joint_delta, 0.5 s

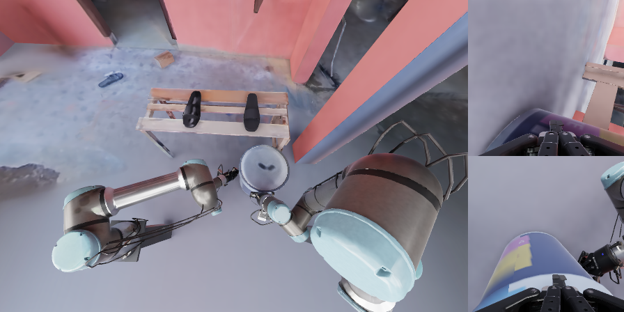R joints 137 -49 144 -204 -100 63, 223 -127 309, 34 12 -93, 25 94 22, 1. L joints 24 16 76 -245 -79 69, 444 -35 51, 53 -72 -45, 47 -20 86, 0. Camera 104 4 1178, 38 1 -92, 1 -100 -1

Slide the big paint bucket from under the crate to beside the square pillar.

R503499502500500503499 L502501499499499500501
